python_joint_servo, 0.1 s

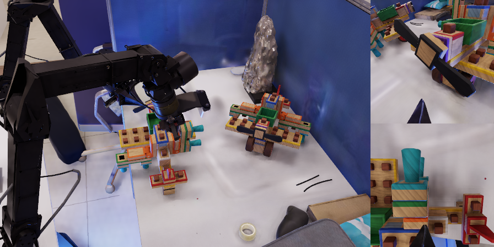R joints 14 106 99 -63 -3 27, 411 -183 166, 28 14 -95, -17 -97 -20, 0. L joints -13 110 41 52 41 23, 395 73 89, 50 -84 -22, -87 -48 -13, 0. Camera 161 -819 740, 31 71 -63, 92 -40 0
right.servo_j([0.236, 1.858, 1.733, -1.097, -0.057, 0.465])
right.gripper.move(0.000)
left.servo_j([-0.227, 1.915, 0.720, 0.903, 0.719, 0.394])
left.gripper.move(0.000)

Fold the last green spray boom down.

right.servo_j([0.232, 1.890, 1.741, -1.060, -0.060, 0.464])
